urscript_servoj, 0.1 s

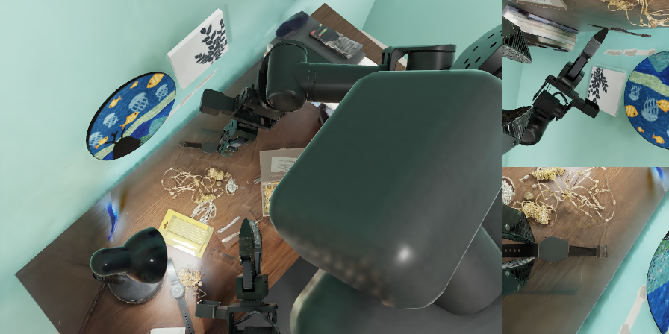R joints -16 -29 37 -95 -38 61 0, 396 -114 48, 28 34 -90, 56 -82 -13, 18. L joints 12 42 -64 -92 115 -6 -52, 196 9 180, 66 -74 10, 10 22 97, 54. Camera 117 103 1018, 18 -22 -96, -77 -64 0
servoj([-0.2725, -0.5048, 0.6443, -1.6659, -0.6616, 1.0685, 0.0005]) # right
rq_move(206) # right
servoj([0.2102, 0.7367, -1.1105, -1.6009, 2.0038, -0.0999, -0.9094]) # left
rq_move(109) # left

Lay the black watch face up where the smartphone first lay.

servoj([-0.2838, -0.4797, 0.6922, -1.6282, -0.6044, 1.0303, -0.0260]) # right
rq_move(255) # right
rq_move(107) # left
